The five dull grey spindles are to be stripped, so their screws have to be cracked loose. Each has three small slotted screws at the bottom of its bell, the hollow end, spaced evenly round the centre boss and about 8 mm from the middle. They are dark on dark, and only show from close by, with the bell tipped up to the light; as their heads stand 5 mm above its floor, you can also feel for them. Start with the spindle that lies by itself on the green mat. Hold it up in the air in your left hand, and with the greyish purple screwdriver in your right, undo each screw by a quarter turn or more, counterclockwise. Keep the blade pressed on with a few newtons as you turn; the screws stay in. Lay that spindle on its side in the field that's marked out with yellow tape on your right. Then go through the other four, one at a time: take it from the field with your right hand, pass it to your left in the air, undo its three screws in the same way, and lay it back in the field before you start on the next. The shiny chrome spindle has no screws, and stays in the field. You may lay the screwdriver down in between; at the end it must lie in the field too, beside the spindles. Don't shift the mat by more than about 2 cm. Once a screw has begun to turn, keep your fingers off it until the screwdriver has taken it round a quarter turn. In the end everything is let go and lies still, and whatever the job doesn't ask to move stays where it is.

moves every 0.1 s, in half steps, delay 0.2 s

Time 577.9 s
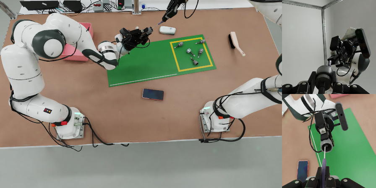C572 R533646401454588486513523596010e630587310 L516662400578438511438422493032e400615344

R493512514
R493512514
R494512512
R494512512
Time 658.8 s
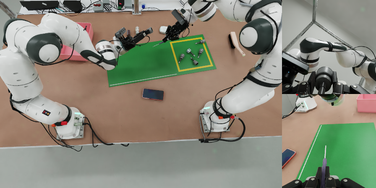C572 R544701413428558461464516592010e622599342 L516663400583447516482446418032e402608336

R538404458495520472491 L496502498
R534422459497516478491 L498504496
R534418459497516478491 L498504498
R536418459497518476491 L498504498
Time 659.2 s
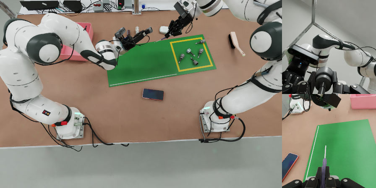C572 R545689412431564467474521594010e625594332 L516662400583446516482448417032e402608336

R538410460495522474491
R534426461497518478491
R534422461497518478491
R536420461497518476491
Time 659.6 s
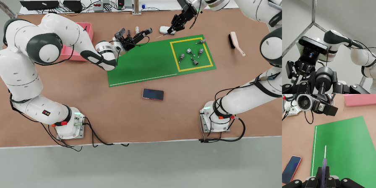C572 R547677411434570472484524596010e628590323 L516663400583446517482447417032e402608336

R538412462495522474491
R532426463497516478491
R522418463497518478491
R512414460495520476491
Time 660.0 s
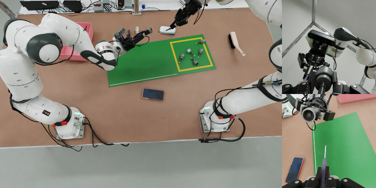C572 R550665410439576478498526596010e631587315 L516663400583446517482447417032e402608336

R509424464495518476491
R496436464495510482491
R484450463497506486491
R477468467496502490491
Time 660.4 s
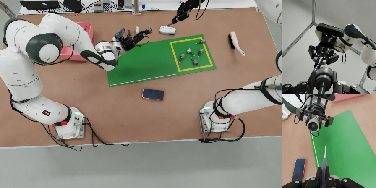C572 R549655408443580482507527596010e632586310 L516663400583446517482447417032e402608336

R477480469496500490491
R481486473498500490491
R493492482498502490491
R497494486498502492491
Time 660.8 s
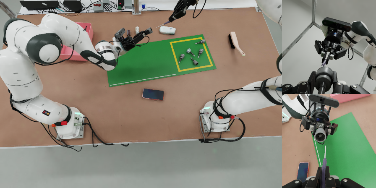C572 R542650404444581482509528596010e632586309 L516663400583446517482447417032e402608336

R498496490498502492491
R496496492500502492491
R492494492500502492491
R492494492500502492491
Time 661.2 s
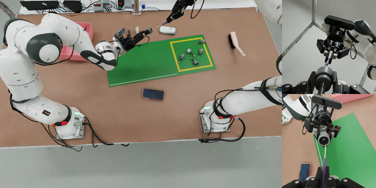C572 R540650403444581481509528596010e631586309 L516663400583446517482447417032e402608336

R492494492500502492491
R498494492500502492491
R504496494498502492491
R508496494498502492491
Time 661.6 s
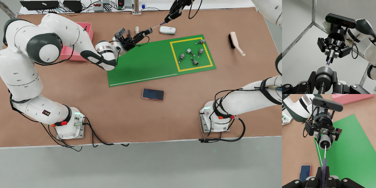C572 R537649403444581481508528596010e631586310 L516663400583446517482447417032e402608336

R512496495500502492491
R512496493500502492491
R512496493500502492491
R510496492500502494491
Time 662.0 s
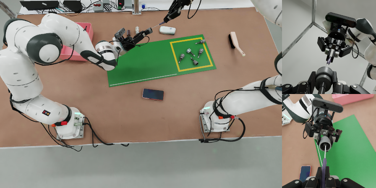C572 R536649403444581481509528596010e630587310 L516663400583446517482447417032e402608336

R510496490
R508496490
R508496490
R508496492
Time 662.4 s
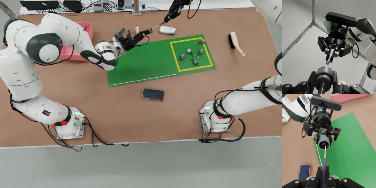C572 R537649403446582482510527596010e630587310 L516663400583446517482447417032e402608336

R506498494
R506500496
R504504498
R504506498
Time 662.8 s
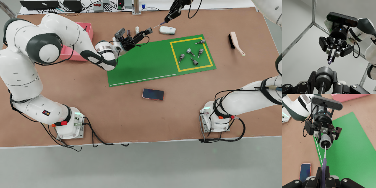C572 R537648402447583482510527596010e631586309 L516663400583446517482447417032e402608336

R502506498
R502504498
hold
hold
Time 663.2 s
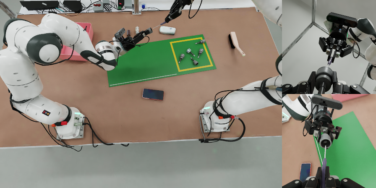C572 R538649402447583482511528595010e631586309 L516663400583446517482447417032e402608336

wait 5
R492502502
R488504499
R484506499
R480508499
R480510501
